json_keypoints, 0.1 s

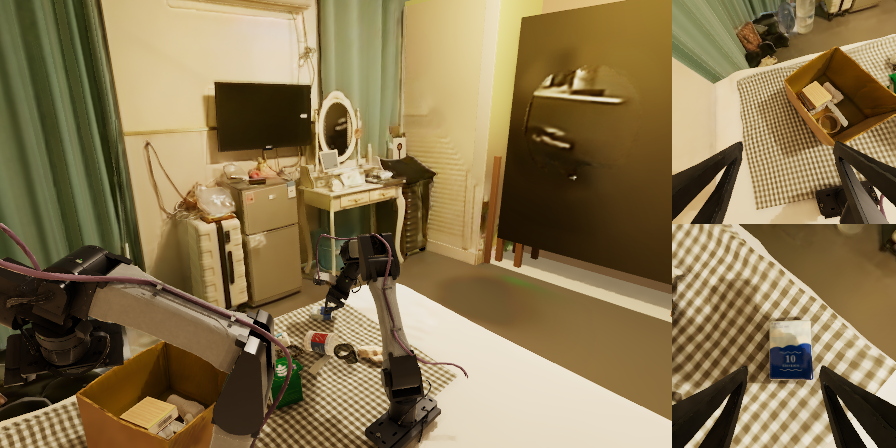R 468 -430 58, 40 31 -86, 61 -79 -1, 72. L 230 340 361, 65 -6 -76, -25 -96 -13, 89. Camera -439 409 772, 68 -66 -32, -69 -72 0
{"right": {"points": [420.1, -467.5, 161.6, 439.7, -393.6, 58.5, 496.0, -465.9, 58.0]}, "left": {"points": [152.2, 347.7, 452.6, 216.4, 287.7, 354.2, 243.5, 392.7, 368.7]}}

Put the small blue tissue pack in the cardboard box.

{"right": {"points": [421.2, -477.6, 161.4, 442.8, -399.3, 61.7, 500.8, -471.2, 60.6]}, "left": {"points": [152.2, 347.5, 452.8, 216.3, 287.3, 354.4, 243.5, 392.5, 368.9]}}
